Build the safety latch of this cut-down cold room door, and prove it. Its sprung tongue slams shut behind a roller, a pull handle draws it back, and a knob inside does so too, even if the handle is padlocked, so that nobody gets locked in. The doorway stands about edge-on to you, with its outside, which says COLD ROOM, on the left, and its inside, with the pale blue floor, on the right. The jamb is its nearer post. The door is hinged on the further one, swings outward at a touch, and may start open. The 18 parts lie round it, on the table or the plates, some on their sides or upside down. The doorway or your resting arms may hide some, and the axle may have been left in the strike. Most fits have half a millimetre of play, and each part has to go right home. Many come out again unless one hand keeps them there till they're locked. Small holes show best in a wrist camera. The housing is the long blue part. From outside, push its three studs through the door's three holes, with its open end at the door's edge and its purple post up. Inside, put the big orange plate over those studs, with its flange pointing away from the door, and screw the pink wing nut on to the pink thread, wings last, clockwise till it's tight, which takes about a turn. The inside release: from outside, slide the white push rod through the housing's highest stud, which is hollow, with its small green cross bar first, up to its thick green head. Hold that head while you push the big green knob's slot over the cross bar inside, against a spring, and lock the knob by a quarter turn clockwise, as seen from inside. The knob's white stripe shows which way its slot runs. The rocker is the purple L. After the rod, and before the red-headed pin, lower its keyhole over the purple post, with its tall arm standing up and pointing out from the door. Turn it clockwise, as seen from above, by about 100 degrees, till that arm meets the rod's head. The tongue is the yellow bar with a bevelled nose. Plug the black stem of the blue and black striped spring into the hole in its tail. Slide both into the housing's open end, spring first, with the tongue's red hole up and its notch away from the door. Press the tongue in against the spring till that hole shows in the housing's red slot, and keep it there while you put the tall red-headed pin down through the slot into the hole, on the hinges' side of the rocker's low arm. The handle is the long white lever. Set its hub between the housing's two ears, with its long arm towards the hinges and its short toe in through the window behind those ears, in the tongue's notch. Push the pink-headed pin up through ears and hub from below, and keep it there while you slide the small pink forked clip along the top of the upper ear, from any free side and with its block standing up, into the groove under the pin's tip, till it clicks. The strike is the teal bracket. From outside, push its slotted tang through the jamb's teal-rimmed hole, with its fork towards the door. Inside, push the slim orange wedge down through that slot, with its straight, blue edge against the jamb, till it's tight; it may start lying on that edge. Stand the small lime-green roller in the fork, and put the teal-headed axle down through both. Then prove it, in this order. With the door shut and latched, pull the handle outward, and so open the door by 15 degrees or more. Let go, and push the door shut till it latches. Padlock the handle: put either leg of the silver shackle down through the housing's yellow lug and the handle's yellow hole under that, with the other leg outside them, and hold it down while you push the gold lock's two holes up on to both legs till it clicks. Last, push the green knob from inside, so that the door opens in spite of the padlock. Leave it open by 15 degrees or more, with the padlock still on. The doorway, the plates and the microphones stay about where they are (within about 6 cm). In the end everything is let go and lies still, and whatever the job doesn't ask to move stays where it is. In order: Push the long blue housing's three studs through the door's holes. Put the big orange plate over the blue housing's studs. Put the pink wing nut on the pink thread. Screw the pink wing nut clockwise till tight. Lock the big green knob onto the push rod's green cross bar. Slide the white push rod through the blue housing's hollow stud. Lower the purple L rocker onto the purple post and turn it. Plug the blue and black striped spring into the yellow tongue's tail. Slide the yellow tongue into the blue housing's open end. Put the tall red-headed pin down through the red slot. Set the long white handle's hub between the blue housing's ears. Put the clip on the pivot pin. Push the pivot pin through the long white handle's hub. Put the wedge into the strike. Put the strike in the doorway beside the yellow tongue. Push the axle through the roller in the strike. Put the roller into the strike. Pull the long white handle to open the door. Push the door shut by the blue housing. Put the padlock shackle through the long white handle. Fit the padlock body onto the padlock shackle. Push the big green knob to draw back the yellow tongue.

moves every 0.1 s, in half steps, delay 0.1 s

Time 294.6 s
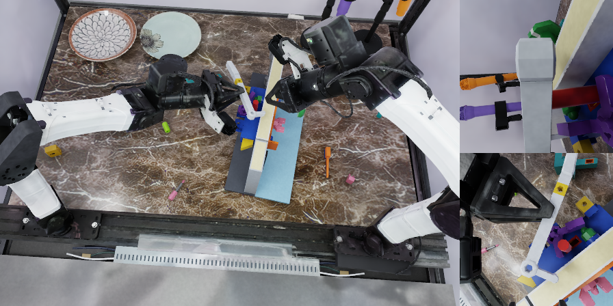C567 R528660350444578528574532560025 L514677365594525524478597486014

R483524481509526470500 L466542496505544474490
R487524487515530469500 L463546490507548474490
R489520489517528471500 L465542486507546476490
R477524479523526471500 L459544486511548477490
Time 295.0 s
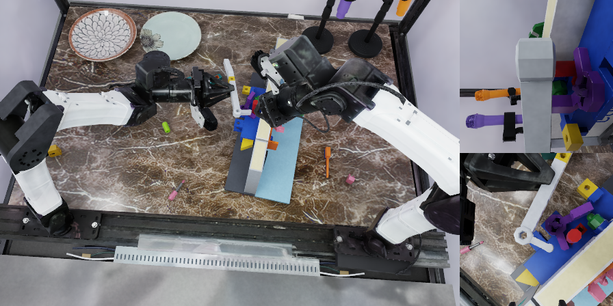C567 R522666344458585532581519555025 L509683369599513510488599489014

R475526483531530470500 L459536476517552477490
R471528479541532472500 L461534472517552479490
R469530480545532474500 L463538476513546485490
R488516497539528484500 L475522475509536490490
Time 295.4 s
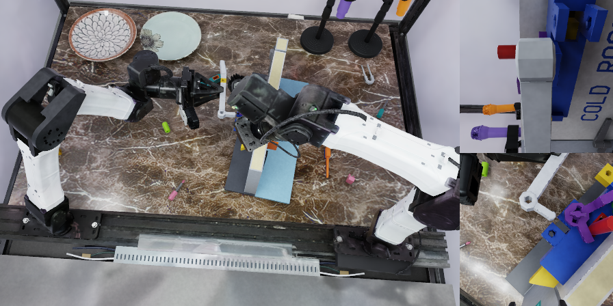C567 R514673337472586543585501552025 L503691372600504494496600494014

R492514504539528488500 L485512479510528492490
R496512508540526492500 L491510482508522494490
R488512503540522492500 L489520489504518498490
R492512498532516492500 L490524491500514500490
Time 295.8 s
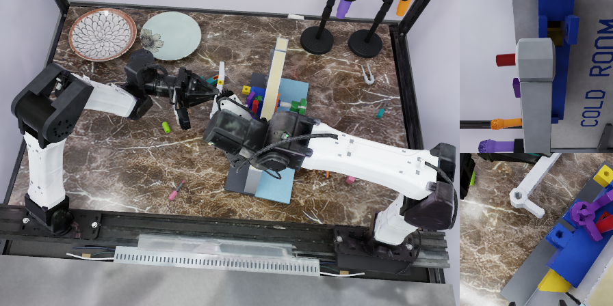C567 R511676334481580557589489545025 L501692372599500484500600500013

R502502508524514495500 L501526488498512502490
R513490517518514499500 L511522485498512502490
R515488517516512499500 L515522485498510502490
R513490513514510497500 L519522481496510502490
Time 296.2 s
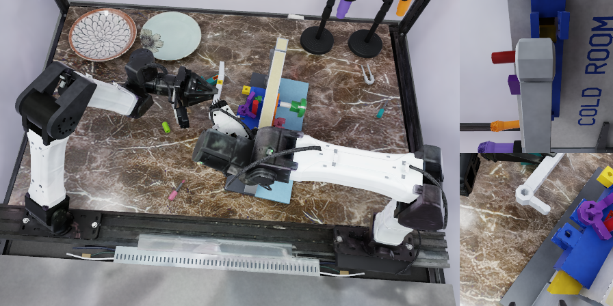C567 R508678333484576563590484541025 L501693373598499482501600500013

R513490511512508497500 L519522479496508502490
R512492509510506498500 L523520477496508502490
R510496506508504496500 L525516477496508502490
R506498502 L527516477496506502490
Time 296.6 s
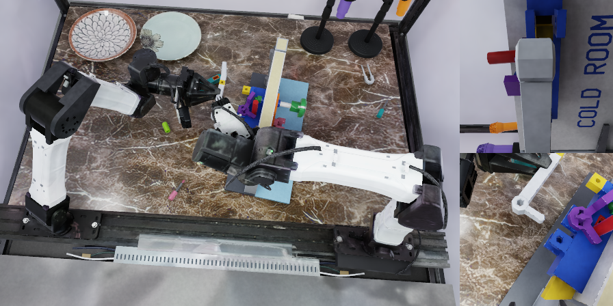C567 R509677335487573567591483538025 L502694373598499481501600501013

R504498498 L519516481496506502490
L513518483494504504490
L509520486494504504490
L509518488494504504490
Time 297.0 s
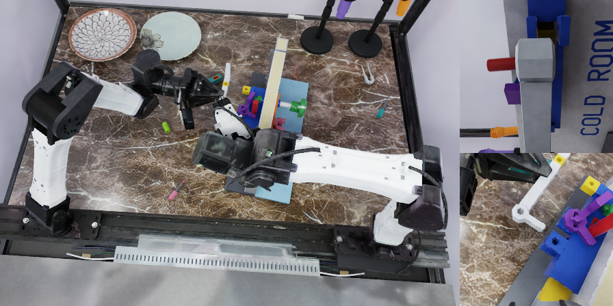C567 R510677335487572568591481536025 L504693372598499480502600501013

L509518488494504504490
L507518486494504504490
L507520488494504504490
L504518490496502504490
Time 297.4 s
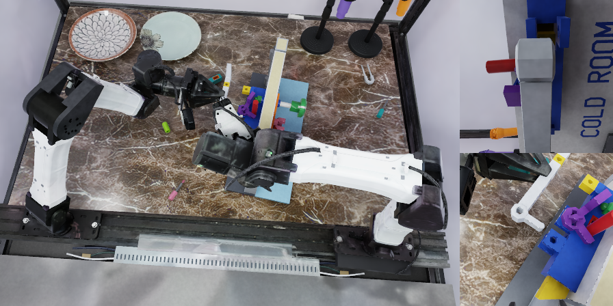C567 R510677335488572568591480536025 L505694371598499479501600501013

L502514494
L498506496
L498504498
hold
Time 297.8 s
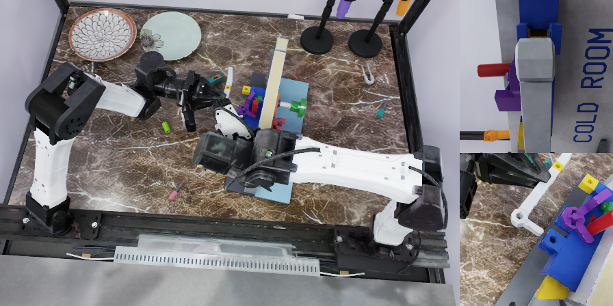C567 R510677335488572568591480536025 L505695371598500479500600498013

hold
hold
hold
hold
hold
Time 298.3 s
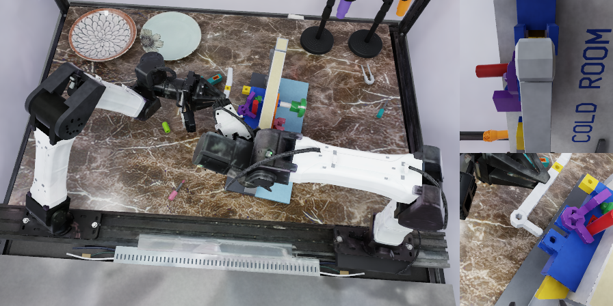C567 R510677335488572568591480536025 L505696370598500479499600499013

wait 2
L504494500
L510492502500500498490
L514492499
L516490499
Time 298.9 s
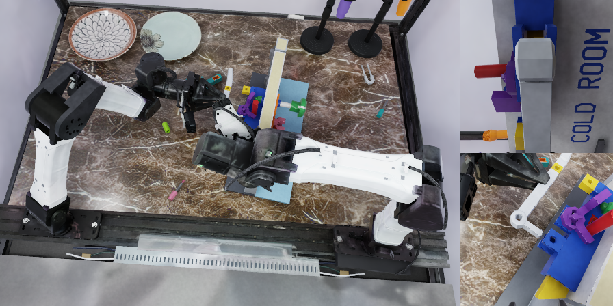C567 R510677335488572568591480536025 L505696370598500479499600499013

L518490499500502496490
L518490501
L516492505
L514492507
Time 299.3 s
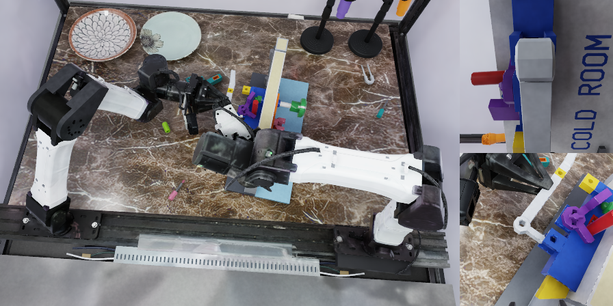C567 R510677335488572568591480537025 L507696369598500478499600499013

L510492507
L508492508
L506492508
L506492508
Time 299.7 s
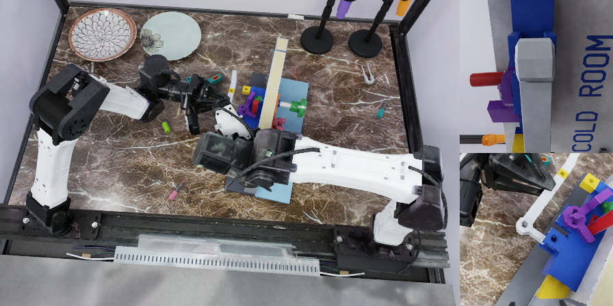C567 R510677335488573568591480537025 L508696369598500478500600499013

L506492508
L506492506
L504492504
L502492500
